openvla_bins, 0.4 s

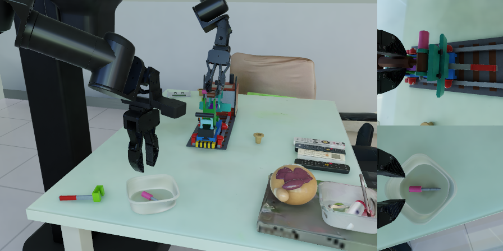R -117 106 950, 1 93 37, -56 31 -77, 37. L 93 -125 1331, -16 98 6, 97 17 -19, 19. Camera 556, 0 -93 -37

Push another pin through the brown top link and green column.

128 145 134 128 128 128 92 128 128 128 128 128 128 0
